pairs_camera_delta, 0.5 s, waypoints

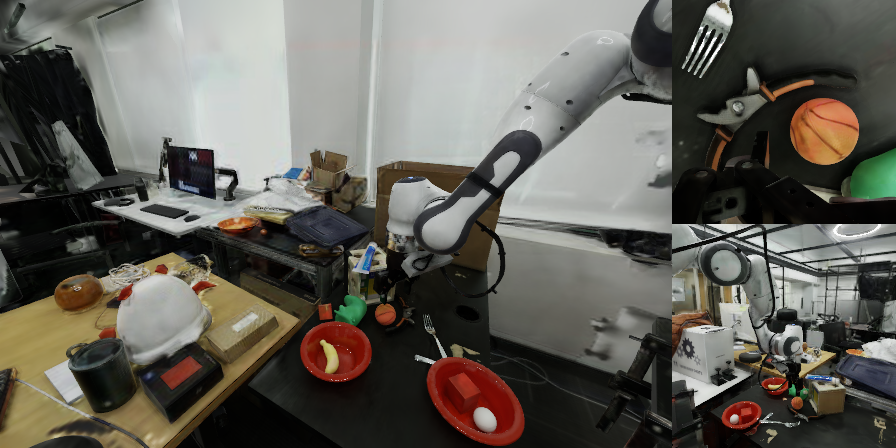R 170 211 713, 0 92 39, -88 19 -45, 83. Camera 563, 1 -93 -36

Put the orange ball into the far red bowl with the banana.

position x=-18 y=+8 z=+16 rotation rx=-2.0 ry=-2.1 rz=-0.5 grip=+1
